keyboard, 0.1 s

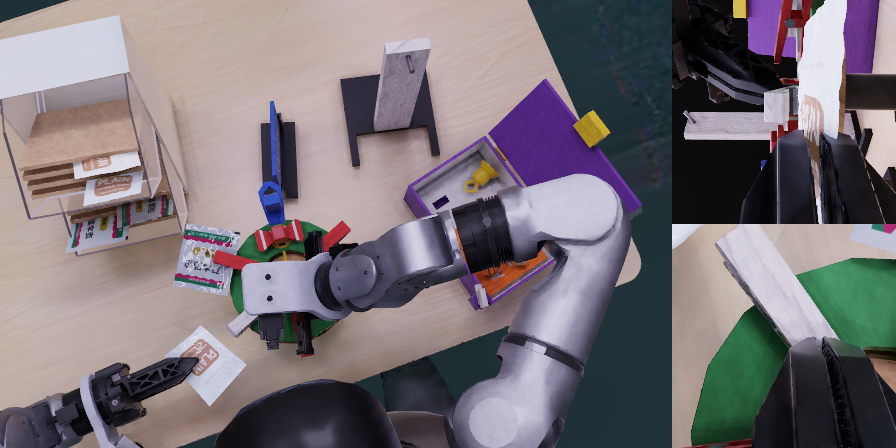R -72 841 84, -65 76 -6, -10 -1 99, 0. L -156 858 16, 92 2 40, -1 100 -2, 2. Camera 968, 0 98 20, 100 0 0

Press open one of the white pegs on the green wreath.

R> a1 L> d1 w2 x2
